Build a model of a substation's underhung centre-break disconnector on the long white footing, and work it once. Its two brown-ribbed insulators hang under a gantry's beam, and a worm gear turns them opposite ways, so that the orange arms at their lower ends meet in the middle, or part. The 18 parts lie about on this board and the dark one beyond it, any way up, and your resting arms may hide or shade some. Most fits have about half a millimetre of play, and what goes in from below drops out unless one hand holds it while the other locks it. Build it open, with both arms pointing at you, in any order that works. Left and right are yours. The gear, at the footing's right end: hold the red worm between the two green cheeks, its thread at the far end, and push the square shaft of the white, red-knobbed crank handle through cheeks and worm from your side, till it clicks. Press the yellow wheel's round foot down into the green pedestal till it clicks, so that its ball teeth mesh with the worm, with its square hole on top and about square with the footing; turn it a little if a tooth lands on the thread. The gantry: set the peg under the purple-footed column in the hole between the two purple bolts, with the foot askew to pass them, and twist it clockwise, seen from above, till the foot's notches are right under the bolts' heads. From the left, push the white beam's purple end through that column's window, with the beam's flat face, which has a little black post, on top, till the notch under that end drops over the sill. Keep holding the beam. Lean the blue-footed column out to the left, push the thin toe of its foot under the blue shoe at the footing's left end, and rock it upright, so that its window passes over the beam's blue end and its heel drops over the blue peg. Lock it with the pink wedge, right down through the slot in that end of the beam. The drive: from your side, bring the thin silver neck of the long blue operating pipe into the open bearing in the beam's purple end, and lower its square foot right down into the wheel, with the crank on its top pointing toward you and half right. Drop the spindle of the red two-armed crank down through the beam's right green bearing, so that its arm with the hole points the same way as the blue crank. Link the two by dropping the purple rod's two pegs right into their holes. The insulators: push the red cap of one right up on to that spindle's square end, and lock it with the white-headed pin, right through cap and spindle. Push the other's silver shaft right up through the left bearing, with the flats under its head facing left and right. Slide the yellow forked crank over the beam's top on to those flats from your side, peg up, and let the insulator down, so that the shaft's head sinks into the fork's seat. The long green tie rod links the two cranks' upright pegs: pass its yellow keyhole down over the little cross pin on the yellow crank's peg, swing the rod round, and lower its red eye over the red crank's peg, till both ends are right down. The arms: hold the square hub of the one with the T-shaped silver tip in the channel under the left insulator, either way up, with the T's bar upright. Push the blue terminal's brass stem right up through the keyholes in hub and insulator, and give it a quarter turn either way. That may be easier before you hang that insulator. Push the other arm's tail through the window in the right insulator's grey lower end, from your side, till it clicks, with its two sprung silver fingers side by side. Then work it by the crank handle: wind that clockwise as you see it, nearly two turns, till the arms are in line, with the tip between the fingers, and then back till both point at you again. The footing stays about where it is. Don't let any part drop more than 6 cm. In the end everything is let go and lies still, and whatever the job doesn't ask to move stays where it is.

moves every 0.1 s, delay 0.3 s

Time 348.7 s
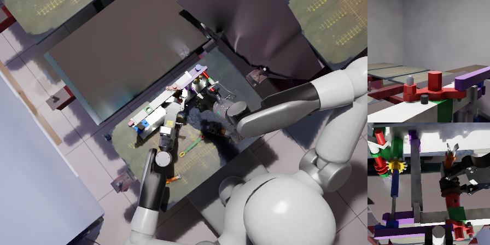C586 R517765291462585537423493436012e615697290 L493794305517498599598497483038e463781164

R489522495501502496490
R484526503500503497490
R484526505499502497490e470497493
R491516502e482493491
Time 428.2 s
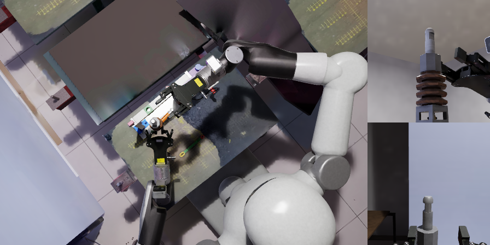C586 R488717277425474440438498578046e615724303 L480748269503451587600499496014e464774135

Le502504500
hold
hold
hold
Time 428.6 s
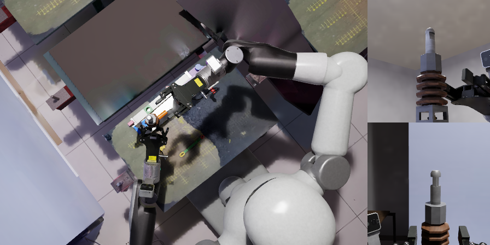C586 R488717277425474440438498578046e615724303 L478742270509450586599500489014e462770136

R492498494
R486496489499500499500
R486496486
R491498490
R492498492
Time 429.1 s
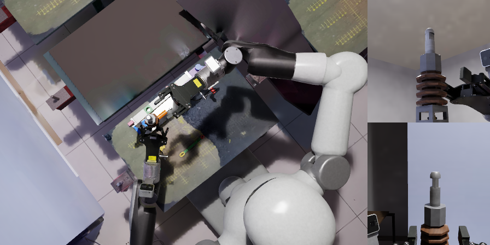C586 R485716275424474440438499579046e613724303 L478742270509450586599500490014e462771136

R493497493
R493497494
R496498497
R496499497
